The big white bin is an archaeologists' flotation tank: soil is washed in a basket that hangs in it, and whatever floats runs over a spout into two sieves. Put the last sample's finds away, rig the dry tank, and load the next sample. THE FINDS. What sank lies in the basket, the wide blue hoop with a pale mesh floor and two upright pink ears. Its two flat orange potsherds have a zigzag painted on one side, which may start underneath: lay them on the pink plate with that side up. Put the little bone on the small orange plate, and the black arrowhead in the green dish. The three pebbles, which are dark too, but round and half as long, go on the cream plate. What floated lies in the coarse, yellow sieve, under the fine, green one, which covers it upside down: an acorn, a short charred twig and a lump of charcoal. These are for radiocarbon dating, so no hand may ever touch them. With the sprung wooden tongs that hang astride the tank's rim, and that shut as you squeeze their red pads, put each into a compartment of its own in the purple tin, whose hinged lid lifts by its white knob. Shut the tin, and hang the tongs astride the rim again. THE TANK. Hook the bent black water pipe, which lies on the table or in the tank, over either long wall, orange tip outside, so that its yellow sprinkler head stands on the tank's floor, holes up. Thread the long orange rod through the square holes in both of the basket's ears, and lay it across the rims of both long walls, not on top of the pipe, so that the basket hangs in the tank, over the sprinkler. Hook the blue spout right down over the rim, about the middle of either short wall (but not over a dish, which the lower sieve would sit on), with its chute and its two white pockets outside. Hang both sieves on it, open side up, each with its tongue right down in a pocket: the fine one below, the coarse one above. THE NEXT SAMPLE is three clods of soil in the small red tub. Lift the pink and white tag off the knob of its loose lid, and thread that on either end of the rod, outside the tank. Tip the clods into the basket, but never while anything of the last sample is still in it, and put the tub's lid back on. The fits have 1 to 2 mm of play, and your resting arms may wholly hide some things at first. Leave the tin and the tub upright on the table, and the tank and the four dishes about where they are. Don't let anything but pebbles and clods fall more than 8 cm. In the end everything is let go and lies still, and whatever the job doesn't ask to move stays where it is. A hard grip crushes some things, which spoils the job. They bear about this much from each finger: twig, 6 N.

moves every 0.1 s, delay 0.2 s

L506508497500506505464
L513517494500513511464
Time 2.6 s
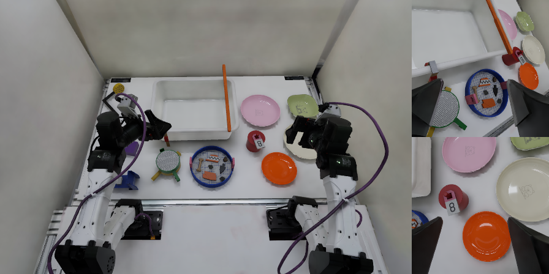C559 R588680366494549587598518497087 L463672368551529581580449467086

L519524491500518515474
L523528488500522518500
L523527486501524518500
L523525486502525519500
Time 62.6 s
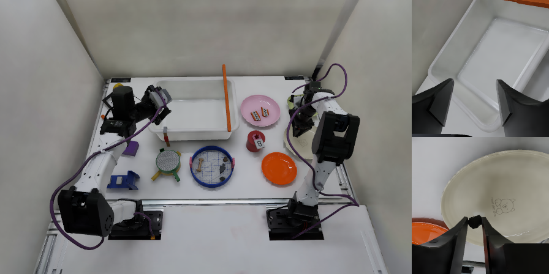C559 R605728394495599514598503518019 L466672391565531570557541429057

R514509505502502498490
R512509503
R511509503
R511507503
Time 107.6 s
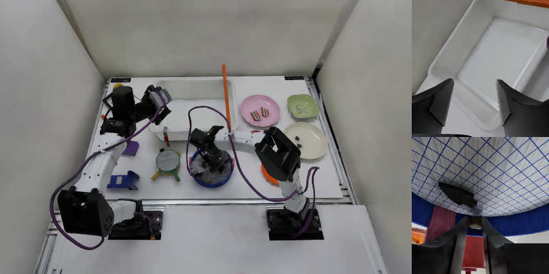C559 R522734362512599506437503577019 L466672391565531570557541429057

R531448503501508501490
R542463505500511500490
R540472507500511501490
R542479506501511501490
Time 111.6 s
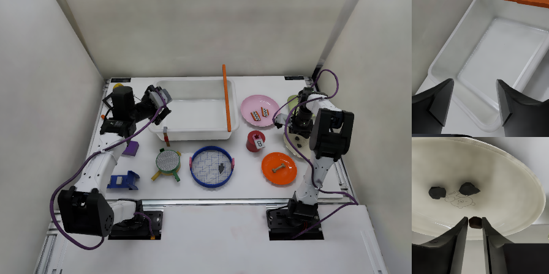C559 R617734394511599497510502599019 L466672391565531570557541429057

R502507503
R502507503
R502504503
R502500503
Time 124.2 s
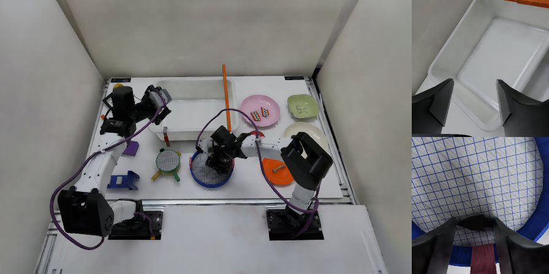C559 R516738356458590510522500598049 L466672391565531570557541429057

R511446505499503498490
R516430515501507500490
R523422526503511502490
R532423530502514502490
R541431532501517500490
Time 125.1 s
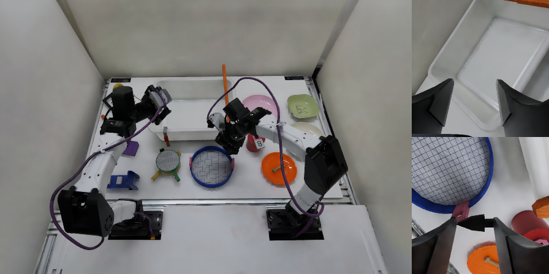C559 R528711367462591516540501592049 L466672391565531570557541429057

R529480521501512500490
R526484524502512500490
R528489528502513500490
R532492535502515500490
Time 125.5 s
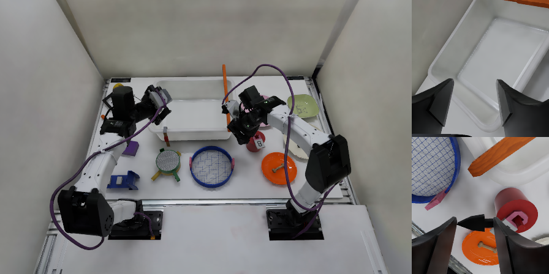C559 R540707375466592520554502584049 L466672391565531570557541429057

R538493540503518500490
R538492541504518501490
R536491541505517501490
R524487534506512501490
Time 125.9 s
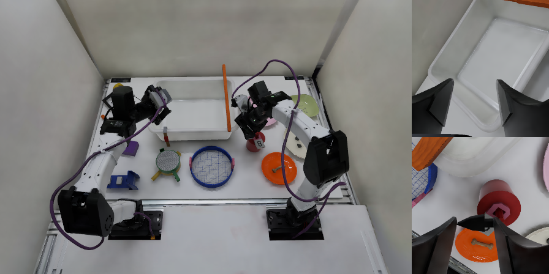C559 R549710383471593522566503575049 L466672391565531570557541429057

R524487536506513501490
R526487538506514501490
R532489543506516501490
R528488536506513501490
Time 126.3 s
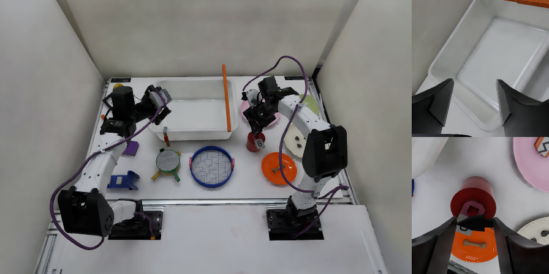C559 R557711390474593525575503566049 L466672391565531570557541429057

R529489535506513500490
R529488536507514500490
R533488542507516500490
R528488535506513500490
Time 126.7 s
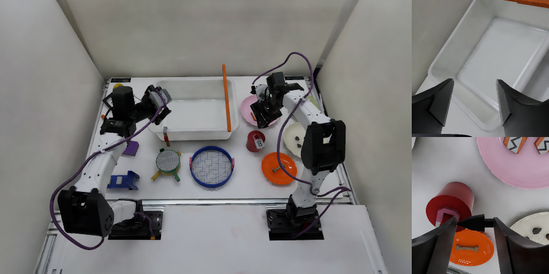C559 R565713398478593528583503555049 L466672391565531570557541429057

R532488535506514500490
R532488535506514499490
R535488541506516500490
R528488533506513499490
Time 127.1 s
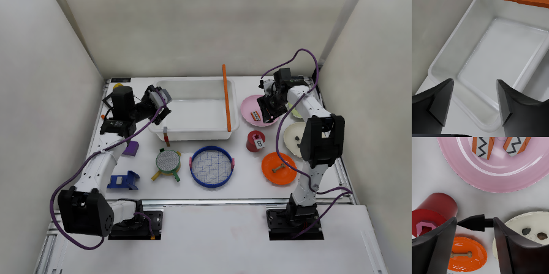C559 R573715406482593532590502544049 L466672391565531570557541429057

R533490531505514499490
R534489531504515499490
R538488539505517499490
R542491538504518499490
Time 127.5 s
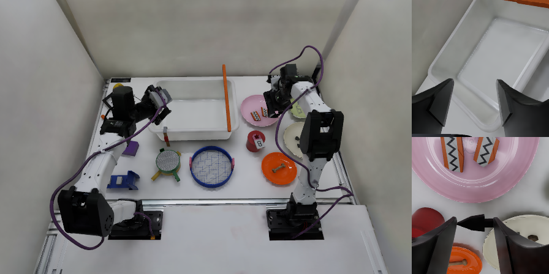C559 R580716415487593535594502533049 L466672391565531570557541429057

R547494532503520499490
R547495528502519499490
R548496525502518499490
R548497522502518499490
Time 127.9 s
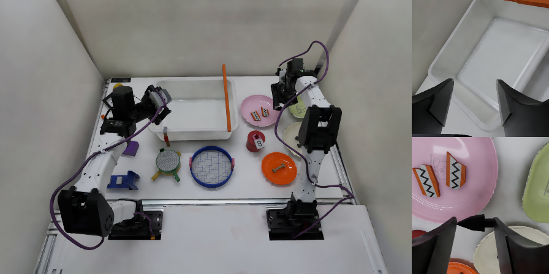C559 R590718426492592538598501518049 L466672391565531570557541429057

R550499518502517499490
R540496511502514499490
R541497509502513499490
R542498508502513498490
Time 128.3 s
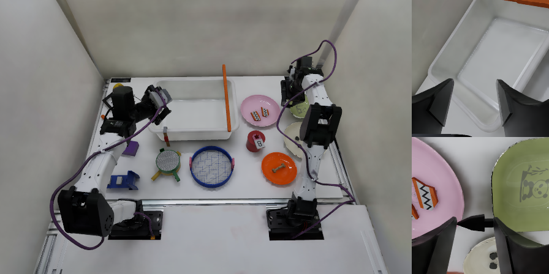C559 R602723434498592539600501502049 L466672391565531570557541429057

R542497511503512498490
R542500510503512498490
R542500507503512498490
R535495505503509498490
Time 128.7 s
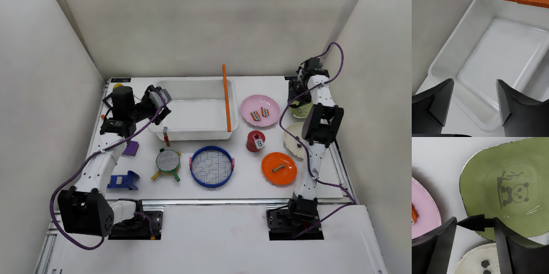C559 R611727436502592539600501491049 L466672391565531570557541429057

R529493505503508498490
R525492507504506498490
R521495506504505498490
R516499505503504498490
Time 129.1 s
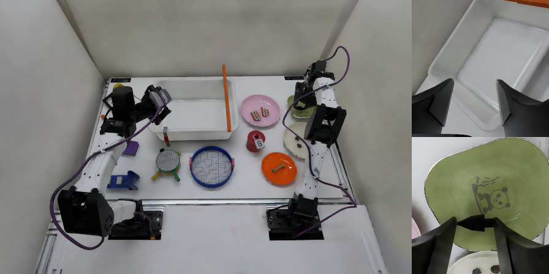C559 R619731437505592538599501483049 L466672391565531570557541429057

R514500505504503497490
R513502505503503497490
R513501503503503498490
R514497505504503498490
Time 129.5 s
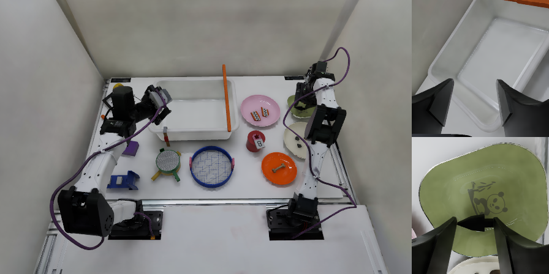C559 R620733437506592538598501482049 L466672391565531570557541429057

R514498505504502498490
R512499504503502498490
R512498504503502498490
R512497503503502498490
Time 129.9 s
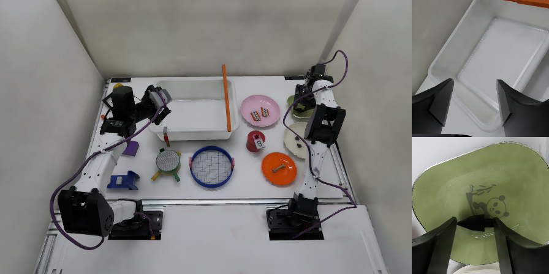C559 R620736437506592538598501481049 L466672391565531570557541429057

R512496502503502498490
R512495502502502498490
R512491503503502498490
R513489504503502498490
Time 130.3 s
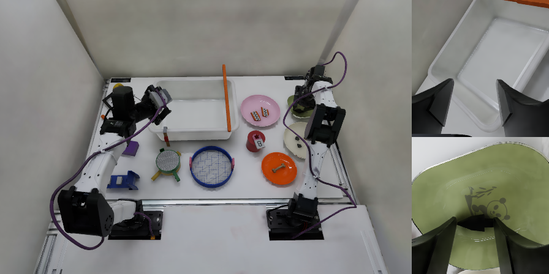C559 R620738437506592538598501481049 L466672391565531570557541429057

R513489504503502498490
R511489504503502498490
R510489505503502498490
R506490505503501498490
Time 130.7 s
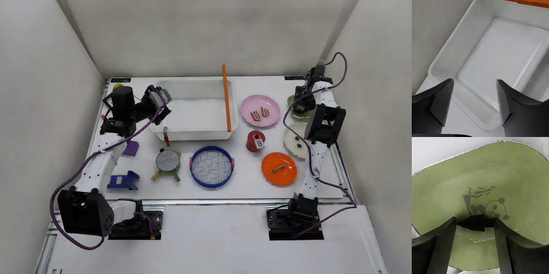C559 R621738437506592538598501481049 L466672391565531570557541429057

R502492505
R499497502
R499497501
R500497501
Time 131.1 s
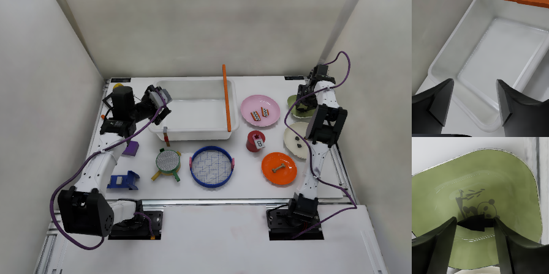C559 R624736438509591540598500479049 L466672391565531570557541429057

R500497501
R500498500
R500498501
R500498501
R500498500
R500498500
R500498500
R499498500
R499498500
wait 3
R500499499500500500514 L500500500500500500530
R500499499500500500512 L500500500500500500530
R500498499500500500511 L500500500500500500521
hold
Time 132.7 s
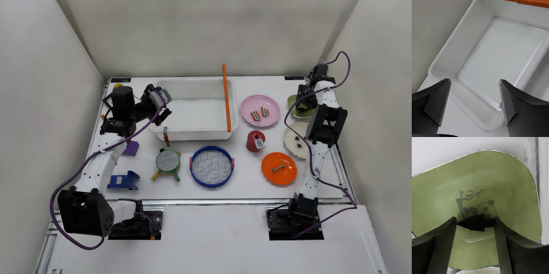C559 R624736438509591540598500479054 L466672391565531570557541429076

hold
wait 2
R500490499 L489498505497493498500
R500482499 L477496510495486497500
R500474499 L468494514493479496500
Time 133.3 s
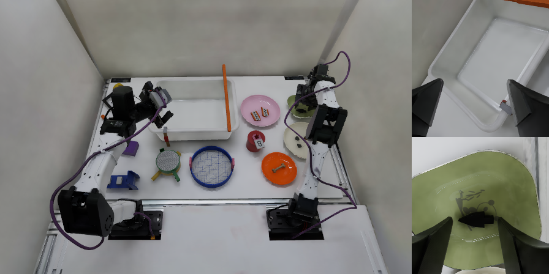C559 R624736438509591540598500479060 L466672391565531570557541429086

R500466500 L461491517493475495500
R500475499 L459489518493473494500
R498491495 L458490518493473493500
R497506491495500502500 L457492518492472492500
